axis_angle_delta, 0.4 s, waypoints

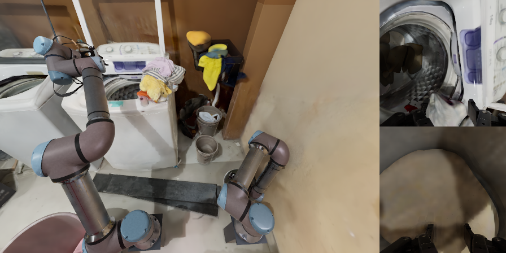R 353 -416 55, -5 -2 -100, -27 96 0, 49. L 768 537 1000, 65 -37 -67, 65 -18 73, 62. Camera -122 58 1420, 68 -4 -73, -5 -100 1

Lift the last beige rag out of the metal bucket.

right position: 0.1 0.1 -1.4; gripper: 5.0
left position: 0.0 0.0 0.0; gripper: 6.3
